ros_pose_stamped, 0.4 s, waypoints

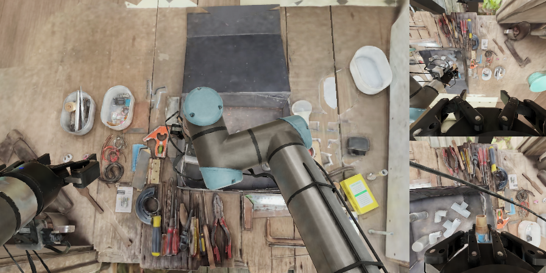R 489 108 142, 2 17 -99, 14 98 17, 32. L 380 307 438, 50 1 -86, -1 100 0, 87. Camera 276 -3 1029, 24 9 -97, 3 -100 -9
right_pose: {position: {x: 0.4889, y: 0.1076, z: 0.1423}, orientation: {x: 0.072, y: 0.994, z: 0.085, w: 0.003}}
right_gripper: {position: 0.0316}
left_pose: {position: {x: 0.3799, y: 0.3070, z: 0.4376}, orientation: {x: -0.003, y: 0.965, z: 0.003, w: 0.260}}
left_gripper: {position: 0.0873}

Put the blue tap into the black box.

right_pose: {position: {x: 0.5089, y: 0.0887, z: 0.0406}, orientation: {x: 0.203, y: 0.976, z: 0.084, w: 0.015}}
right_gripper: {position: 0.0162}
left_gripper: {position: 0.0874}
